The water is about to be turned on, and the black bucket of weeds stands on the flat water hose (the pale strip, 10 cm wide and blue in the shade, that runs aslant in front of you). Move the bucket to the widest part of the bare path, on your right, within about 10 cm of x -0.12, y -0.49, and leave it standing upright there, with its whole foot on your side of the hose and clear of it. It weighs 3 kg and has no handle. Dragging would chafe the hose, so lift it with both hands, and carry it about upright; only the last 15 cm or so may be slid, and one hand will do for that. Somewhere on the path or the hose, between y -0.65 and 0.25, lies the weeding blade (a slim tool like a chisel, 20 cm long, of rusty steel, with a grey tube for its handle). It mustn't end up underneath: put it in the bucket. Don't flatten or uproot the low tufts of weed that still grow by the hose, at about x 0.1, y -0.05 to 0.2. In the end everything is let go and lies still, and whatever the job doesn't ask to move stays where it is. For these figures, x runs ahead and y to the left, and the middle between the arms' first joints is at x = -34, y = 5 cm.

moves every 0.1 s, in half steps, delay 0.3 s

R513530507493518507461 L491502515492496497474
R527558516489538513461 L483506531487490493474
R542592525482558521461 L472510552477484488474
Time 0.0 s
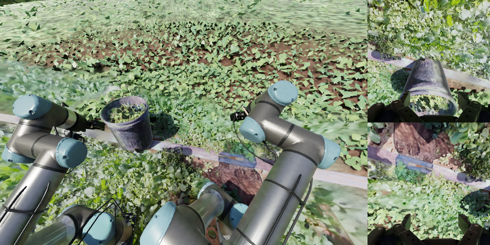C547 R570634374497587550400500494088 L386636364497588547400500494087

R554614530478572526490 L462512569471480486490
R559628535475580530469 L453518584463474481484
R561636535473584532485 L446522598460470479500
R561642535471586532500 L441528606456468476500
R561646535471588532500 L437532611454466476500
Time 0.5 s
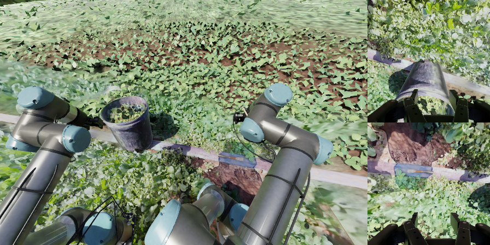C547 R575645377501590543402492519050 L383637370499593538401504487061

R559650535471588532500 L437538613452466474500
R559654535471588532500 L435542613452466474500
R557660535471588532500 L435546613452466474500
R555664535471588532500 L437550613452466474500
R554672532471588532500 L437556611452466476500
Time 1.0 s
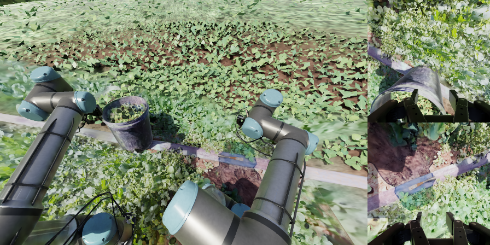C547 R584667382502596529423483562049 L374642387506599515406510469061

R552678532471588532500 L439558611452466476500
R550688530471588532500 L441562606454466478500
R546694530471588532500 L444562602458468479500
R540698525474584530500 L449560590461472481500
R534700523474580528500 L455558581465474483500
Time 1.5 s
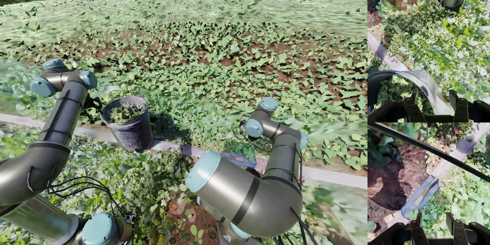C547 R593692387495599515462484591049 L365649404518598492414512450061

R527682518478568524500 L462552567471478486500
R519664514482558521500 L467546558475482488500
R511634511487544517500 L474538548481486488500
R507610507489534513500 L477534540483488491500
R504576504493524509500 L484524529489492493500
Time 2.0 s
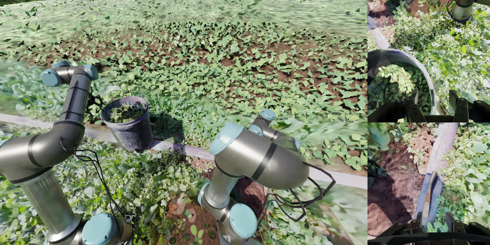C547 R598721391485599506504494600049 L358658416529593477423508437061

R502548502496514506500 L488516519492494495500
R502528500498508504500 L493510509496496498500
R500514500 L498504506
R500508500
R500504500
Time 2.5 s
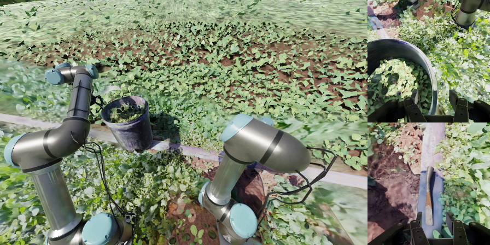C547 R599733392480598504518499598049 L355662421534590472426507433061

hold
hold
hold
hold
hold
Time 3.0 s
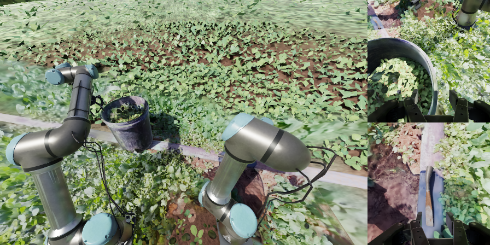C547 R599734392479598504519500598049 L355662421534590472427507432061

R476530498503498518500
R450560498507498539500
R426594498510496555500
R408616499511496567500
R412614501509496557500
R418606501508498547500
R434588503506498531500
R448572504504500520500
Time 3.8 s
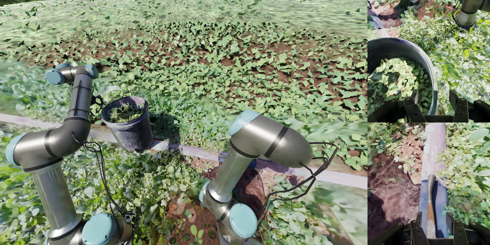C547 R590746392457590507517500598049 L355662421534590472427507432061

R459556505503500510500
R468544503502500506500
R478530502502498502460
R486520503500500502460
R492510501500500500460
